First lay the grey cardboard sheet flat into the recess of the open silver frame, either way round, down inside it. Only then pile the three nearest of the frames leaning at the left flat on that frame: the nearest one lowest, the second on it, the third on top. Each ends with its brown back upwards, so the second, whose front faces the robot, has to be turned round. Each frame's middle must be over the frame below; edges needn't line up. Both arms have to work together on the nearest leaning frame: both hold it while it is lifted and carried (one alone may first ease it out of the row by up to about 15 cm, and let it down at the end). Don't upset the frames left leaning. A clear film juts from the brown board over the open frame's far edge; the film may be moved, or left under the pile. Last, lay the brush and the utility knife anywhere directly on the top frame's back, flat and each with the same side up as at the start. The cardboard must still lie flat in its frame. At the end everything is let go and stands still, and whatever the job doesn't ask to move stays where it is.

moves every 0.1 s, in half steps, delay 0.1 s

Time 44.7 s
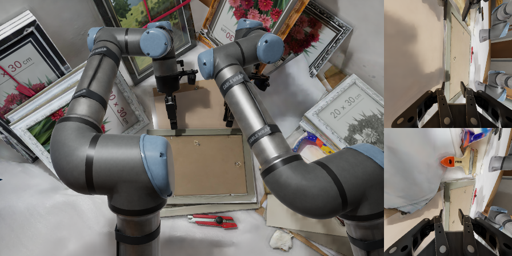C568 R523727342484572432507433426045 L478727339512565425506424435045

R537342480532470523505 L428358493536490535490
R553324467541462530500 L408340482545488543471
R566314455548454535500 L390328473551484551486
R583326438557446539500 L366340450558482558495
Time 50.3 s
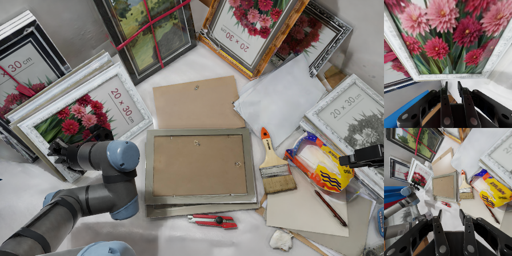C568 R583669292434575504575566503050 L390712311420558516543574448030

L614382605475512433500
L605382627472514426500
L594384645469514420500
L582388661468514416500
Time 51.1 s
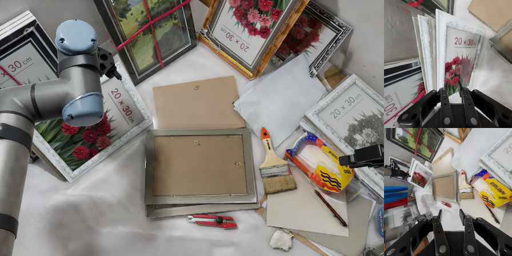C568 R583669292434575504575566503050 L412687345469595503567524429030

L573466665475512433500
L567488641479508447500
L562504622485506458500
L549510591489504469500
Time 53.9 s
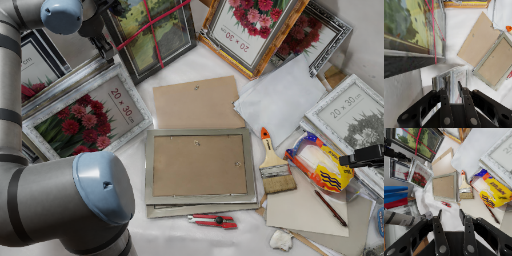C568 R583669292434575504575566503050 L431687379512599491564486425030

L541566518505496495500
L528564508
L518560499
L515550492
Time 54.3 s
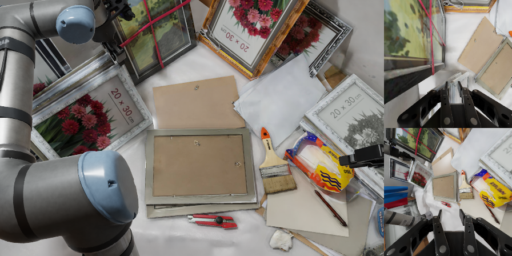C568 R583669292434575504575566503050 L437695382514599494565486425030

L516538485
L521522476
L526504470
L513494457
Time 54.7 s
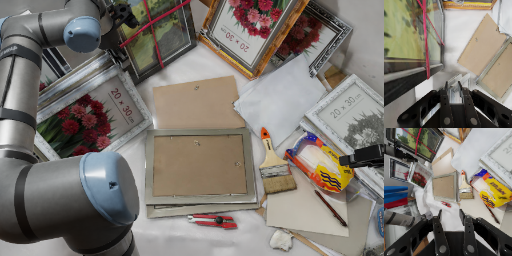C568 R583669292434575504575566503050 L439701380515599494565486425030

L501490445498500502500
L481490434496502503500
L466490424497502505500
L453484410497502505500
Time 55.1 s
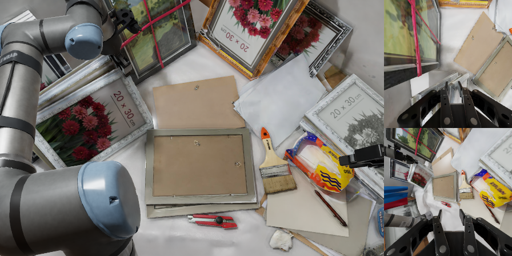C568 R583669292434575504575566503050 L440700374515599493565485425030

L449480399
L453472384
L459464373502500502500
L472460363506498499500
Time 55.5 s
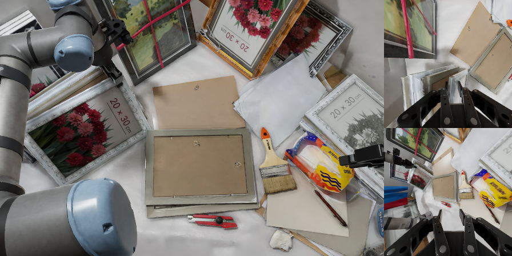C568 R583669292434575504575566503050 L435698363513599492565485425030

L483456357510498496500
L484458349515498495500
L485462344521498495500
L464470350522498497500
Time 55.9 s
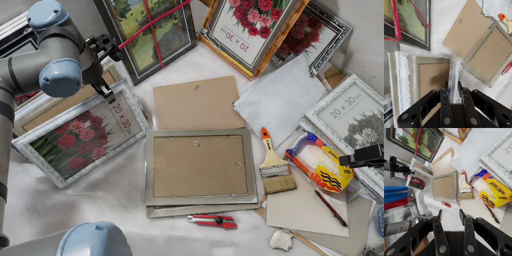C568 R583669292434575504575566503050 L432693346514599496565487425030

L444478355522498497500
L433484375518498497500
L430490392514498498500
L440494418510498498470
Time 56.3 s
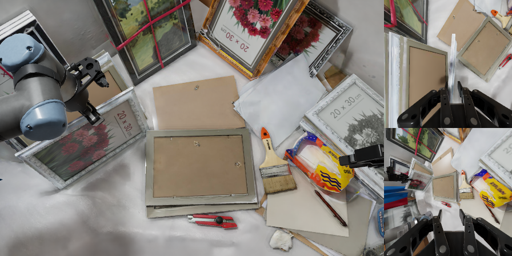C568 R583669292434575504575566503050 L426690329516599504565492425030

L452496439506500499470
L467496461504500499470
L480498477
L490498487500500500485
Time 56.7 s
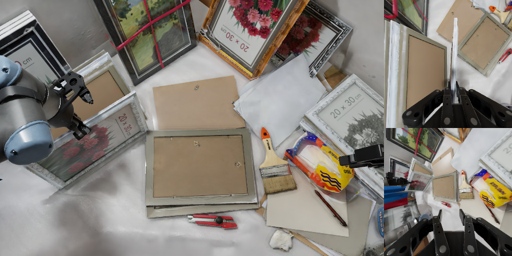C568 R583669292434575504575566503050 L420689321517598507565494425015

L495498493500500500485
L497498496500500500485
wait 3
L497488496
L495478495
L492446491
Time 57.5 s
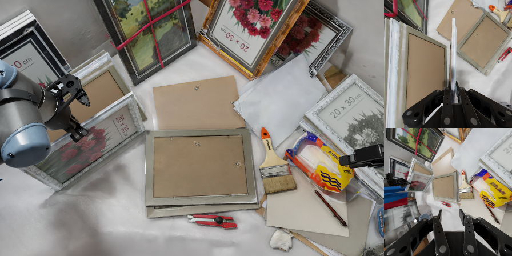C568 R583669292434575504575566503050 L419689320517598507565494424015

L492416489
L507398491504502501490
L525388492507504503490
L565406490513512506490
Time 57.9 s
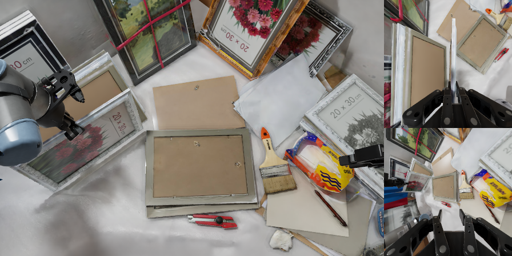C568 R583669292434575504575566503050 L419681319517598507565495424015

L603424488521518507490
L647450483528526510490
L681468477536532512490
L702486474541538514490
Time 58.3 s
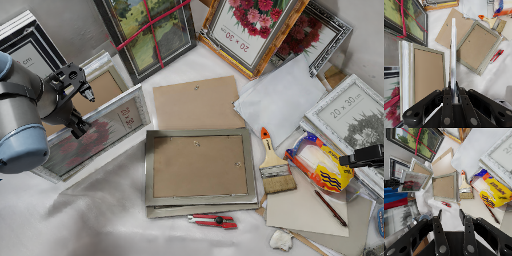C568 R583669292434575504575566503050 L432670317514598515559504419015

L714498470545540515490
L715512466547544517490
L713524462548544519490
L708538459550546518490
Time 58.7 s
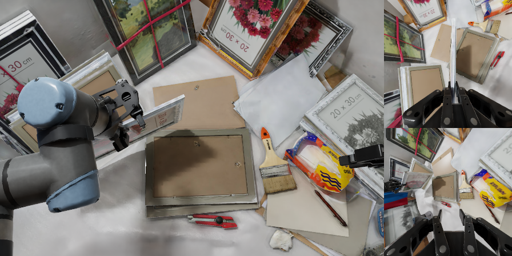C568 R583669292434575504575566503050 L454670314512595529545520413015

L702550458550546518490
L694558457552546518490
L687564456550544518490
L663570458545540515490
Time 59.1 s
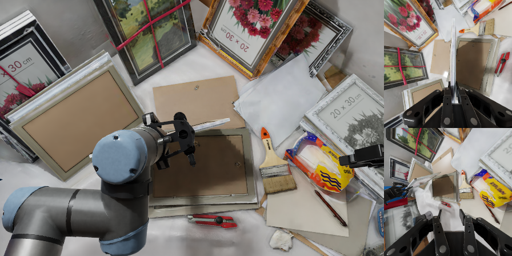C568 R583669292434575504575566503050 L482677309512587547523544413015

L642576461541536514490
L604578469532528511490
L575576476524520508490
L548566482517514505490
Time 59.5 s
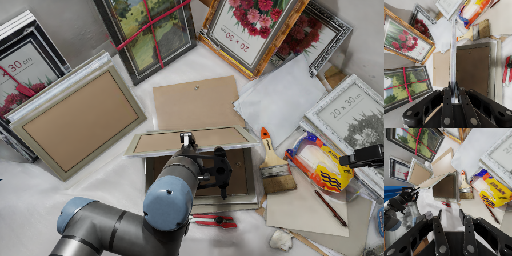C568 R583669292434575504575566503050 L496685305515580558510557418015

L529556489511510504490
L515538494507506503490
L508524497
L504514497
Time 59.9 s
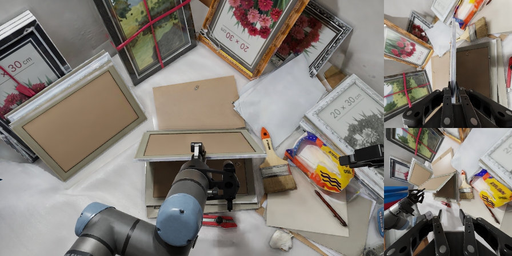C568 R583669292434575504575566503050 L501692304516578561505561421015

L502506500
L502504500
hold
hold
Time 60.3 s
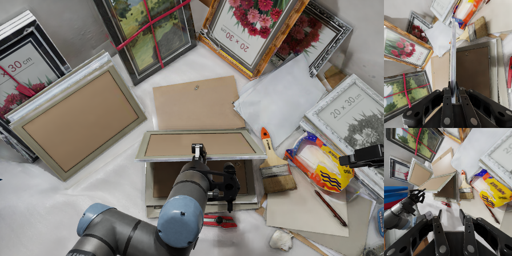C568 R583669292434575504575566503050 L501692304517577561504562421015

L499508494505498503530
L500514488509496507530
L499532468518492509530
L500550451524490512530
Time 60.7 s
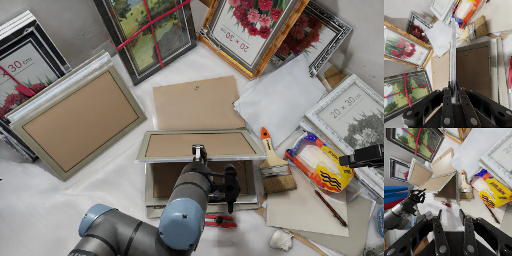C568 R583669292434575504575566503050 L501693303515576563504563422020

L501576429527490514519
L500598413527490514500
L500616409520492511500
L500630409515494506500
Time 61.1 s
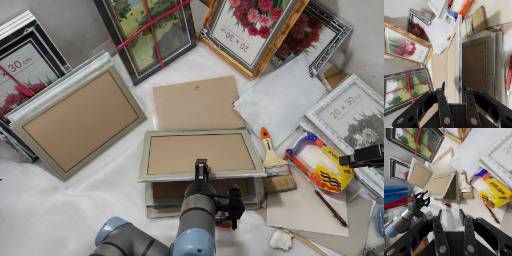C568 R583669292434575504575566503050 L502703294508569572503572430045

L499632419509496503500
L501630429
L499616441
L500604451
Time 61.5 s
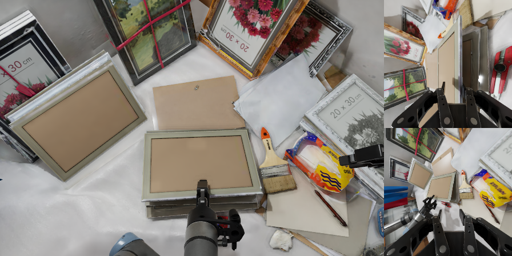C568 R583669292434575504575566503050 L502717286506567574503574433045

L500576449
L499552443
L500520439
L500496437
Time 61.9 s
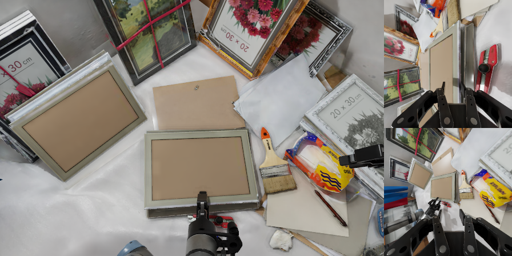C568 R583669292434575504575566503050 L502728279506567574503574433045

L496472448
L492454461500496502500
L478432477499490504460
L466414489499484506460
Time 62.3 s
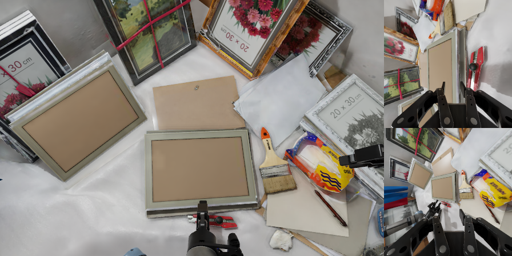C568 R583669292434575504575566503050 L502725273505567574503574433045

L447382500498476511460
L432356505498470512490
L405336511496462515471
L381324513497456517487
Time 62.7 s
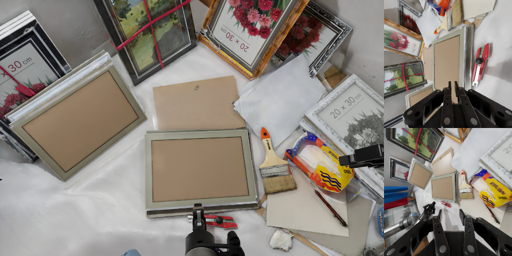C568 R583669292434575504575566503050 L496710273495568573507573432005

L341340519497448519495
L309358522495444521495
L276400528496442523500
L254436533496440523500
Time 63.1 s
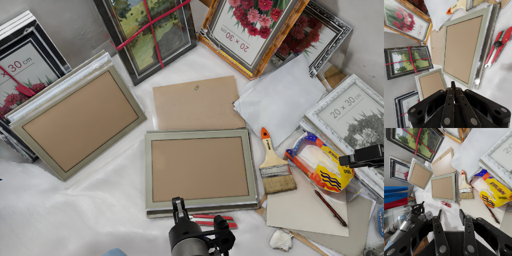C568 R583669292434575504575566503050 L480694276477568570514573433000

L238466536494440523500
L230484537494440523500
L224496536494442523500
L222500536494442523500
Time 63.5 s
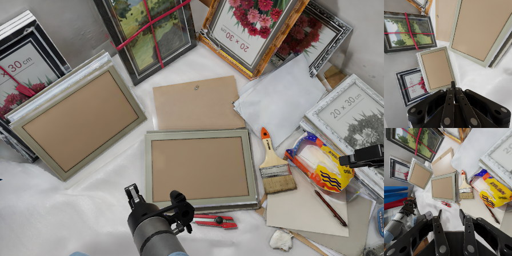C568 R583669292434575504575566503050 L449688281454566559523574437000

L226504536494442523500
L228506535494442523500
L248526534493444521500
L266544533495444521500
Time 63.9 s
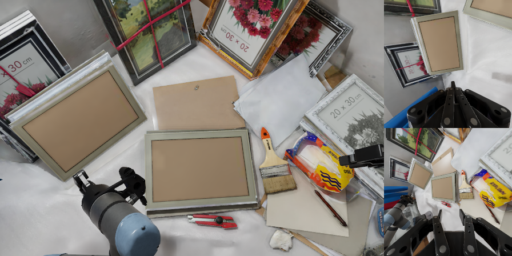C568 R583669292434575504575566503050 L417688286435562545531575442000

L308572529495448519500
L344596525495452519500
L388604520497460517500
L420604517496466515500
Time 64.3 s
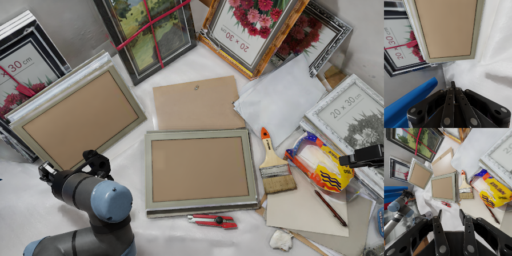C568 R583669292434575504575566503050 L392695290422557528537576447000

L447584512498474511500
L467566509499480508500
L481544505499488504500
L488526504500492502500
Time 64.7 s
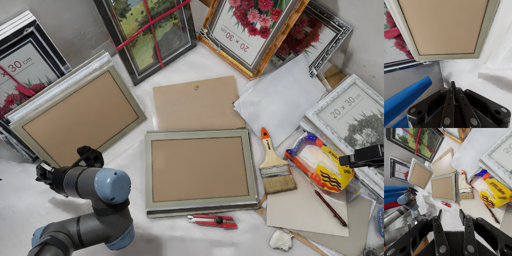C568 R583669292434575504575566503050 L385706292417553517539578451000

L494514501
L496506501
hold
hold
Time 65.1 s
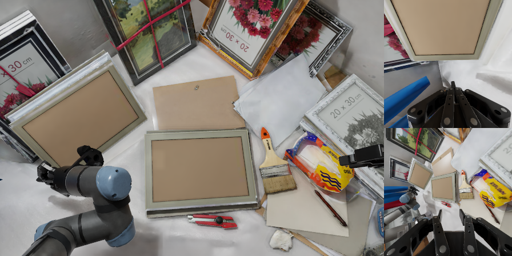C568 R583669292434575504575566503050 L384708292416553515540578452000

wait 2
L493506507
L488512512
L470530529
L453546546500500502500
L441560560
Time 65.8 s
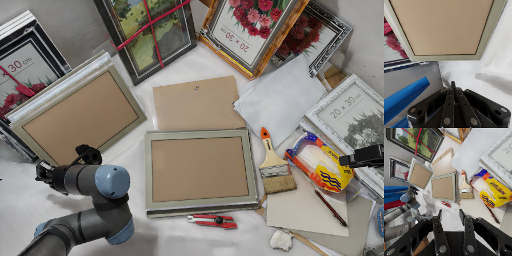C568 R583669292434575504575566503050 L382710294416552515540578452000

L434570567
L441566564
L453560560
L480544552
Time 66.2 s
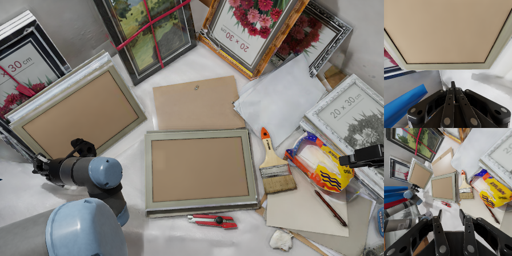C568 R583669292434575504575566503050 L374717301416552515540579453000

L501528544
L516518538
L525510532
L529506528
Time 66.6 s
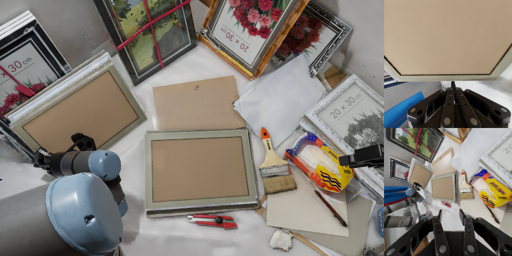C568 R583669292434575504575566503050 L373721307416552515540579453000

L530504526
L533496517
L538488508
L547472503498502498530
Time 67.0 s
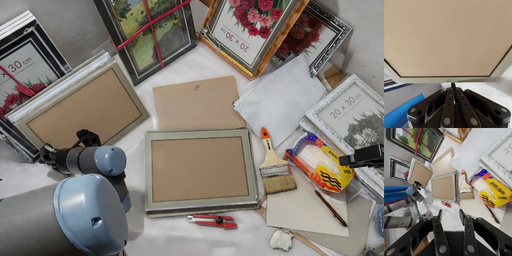C568 R583669292434575504575566503050 L376722309416552515540579452000

L555458499497502494530
L571440515494504485530
L582426533490506473529
L602408555486508462514
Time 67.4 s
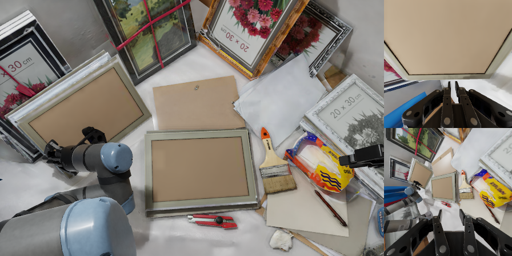C568 R583669292434575504575566503050 L383716311418555515542576451030

L617394572482510452500
L620384592479512443500
L620378606475512435500
L610380628472514427500
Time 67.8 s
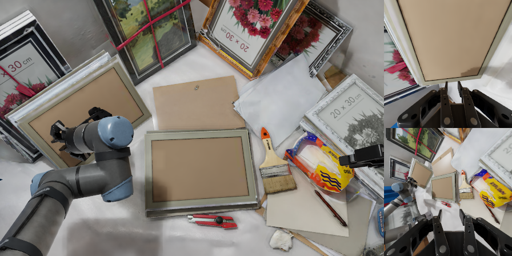C568 R583669292434575504575566503050 L394706319429569513552565444030

L598384646471514422500
L586388660471514418500
L576394672468516416500
L573406679469516418500
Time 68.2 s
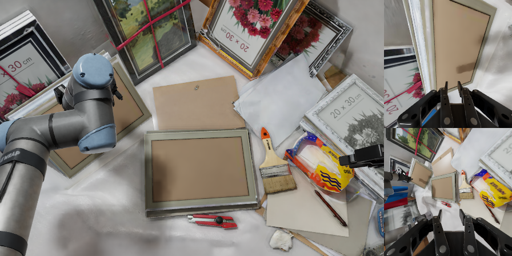C568 R583669292434575504575566503050 L406693337454589508565539435030

L571416681471516418500
L572444673474514427500
L573468663477512435500
L567490639482508448500
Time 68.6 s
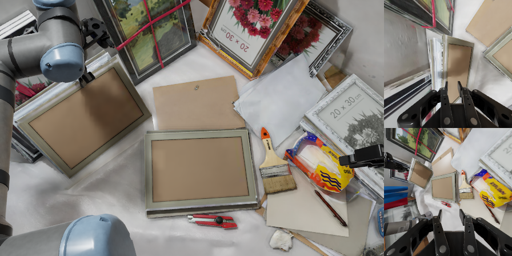C568 R583669292434575504575566503050 L414683359486599498568508428030

L562506620485508458500
L549510589489506469500
L539512567493504479500
L527508542494502487500
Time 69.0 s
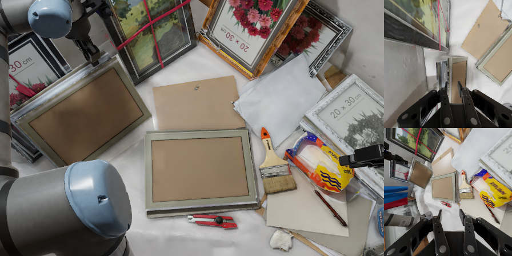C568 R583669292434575504575566503050 L421682374504600491566491425030

L520506525497502492500
L512504512
L509502505
L506502501
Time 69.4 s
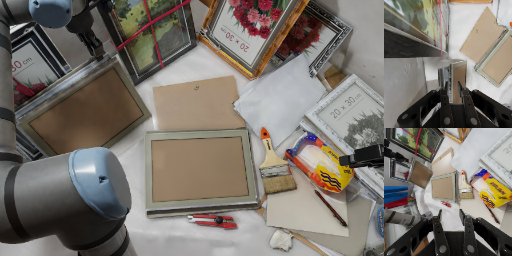C568 R583669292434575504575566503050 L423683378508599490565487425030

L506500501
L506500499
L506500499
L504500499
L504500499
L504500499
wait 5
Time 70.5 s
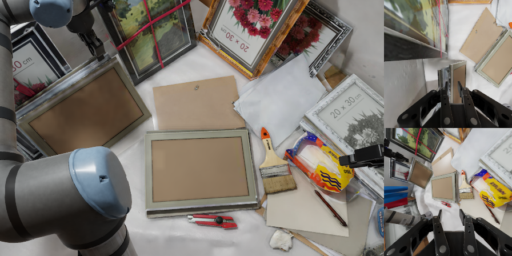C568 R583669292434575504575566503050 L424683378508599489565486425030

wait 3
L507506505
L514510512502498498500
L533524527503498493500
L551536542507498491500
L561548549509498491500
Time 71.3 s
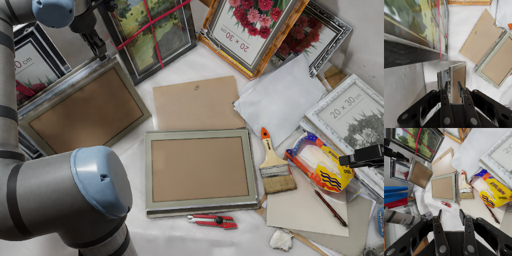C568 R583669292434575504575566503050 L426684380510599490565486425030

L565556550509496491500
L552560536507498493500
L538562520503498493500
L526562508
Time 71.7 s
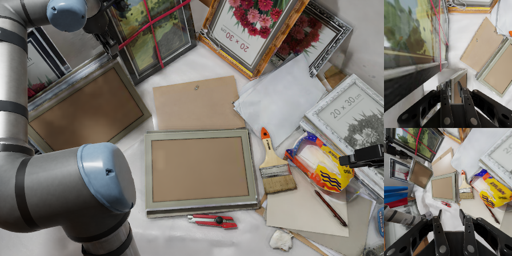C568 R583669292434575504575566503050 L433690385513599493565486425030

L516560499
L515548492
L514538484
L520520474
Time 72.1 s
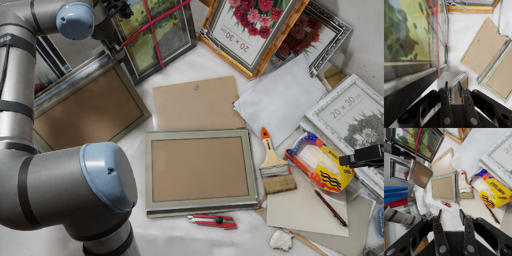C568 R583669292434575504575566503050 L435697386515599493565485425030

L525504468
L511494456500500502500
L497490444
L477490435499500504500
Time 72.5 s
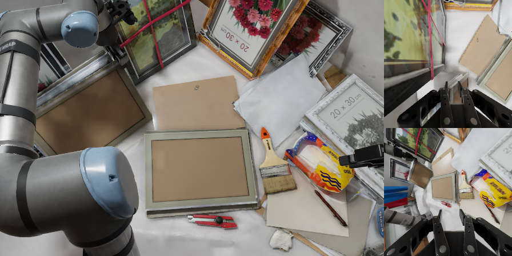C568 R583669292434575504575566503050 L438699382515599493565485425030

L462490427497500507500
L450486415497500507500
L446482403497500505500
L452474388
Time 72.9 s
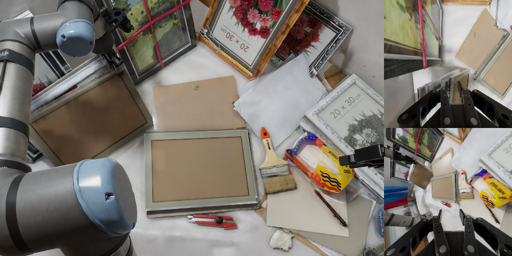C568 R583669292434575504575566503050 L434698374514599492565485426030

L458468375502500502500
L470462365506500499500
L479458357510498496500
L478462352515498495500
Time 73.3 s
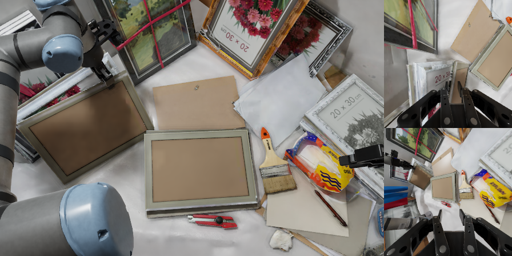C568 R583669292434575504575566503050 L429695360513599492565486425030

L476464348521498495500
L454472351521498495500
L435478359519498495500
L427484376515498495500
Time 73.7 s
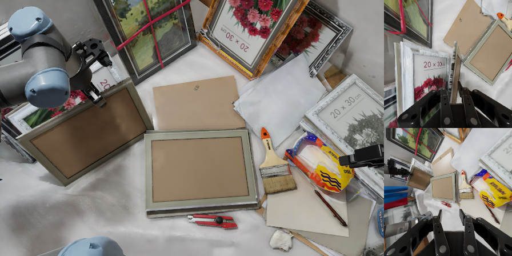C568 R583669292434575504575566503050 L426690342515599499565489425030

L424490393512498496500
L438492419508498497470
L452494439506500497470
L467496461504500497470
